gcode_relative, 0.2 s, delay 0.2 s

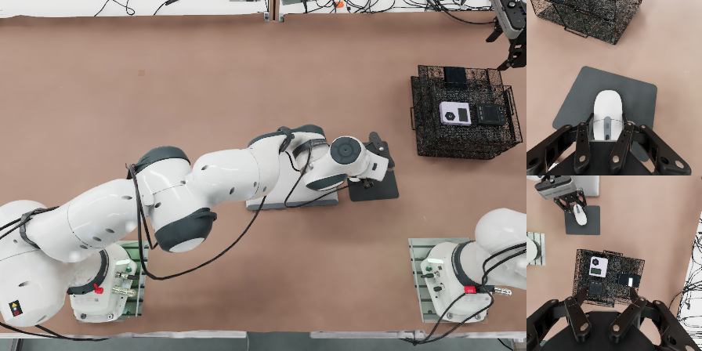R 516 -573 334, 0 0 -100, 100 7 0, 88. L 306 -292 18, 16 -40 -90, -94 -35 -1, 58. Camera -48 35 1022, 32 1 -95, -1 -100 -1

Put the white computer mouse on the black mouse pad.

T2 G91 G1 X0.0 Y0.0 Z0.0 A0.0 B0.0 C0.0 S88.0
